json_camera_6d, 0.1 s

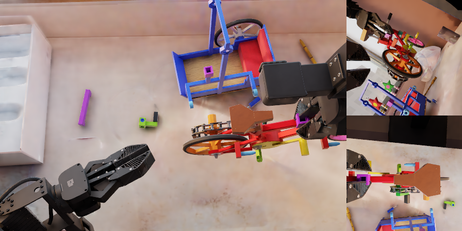R 214 7 611, -6 32 94, -7 -94 32, 18. L -51 73 682, 88 -46 11, -38 -53 76, 16. Camera 909, -6 -33 -94
{"right": {"position": [0.214, 0.007, 0.611], "rotation": [-0.996, 0.049, -0.079, -0.072, -0.945, 0.320], "gripper": 0.018}, "left": {"position": [-0.051, 0.073, 0.682], "rotation": [0.292, 0.710, 0.641, -0.377, -0.531, 0.759], "gripper": 0.016}}

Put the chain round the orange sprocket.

{"right": {"position": [0.210, 0.007, 0.621], "rotation": [-0.985, -0.122, -0.121, 0.078, -0.945, 0.317], "gripper": 0.000}, "left": {"position": [-0.051, 0.073, 0.682], "rotation": [0.292, 0.709, 0.641, -0.376, -0.531, 0.759], "gripper": 0.017}}
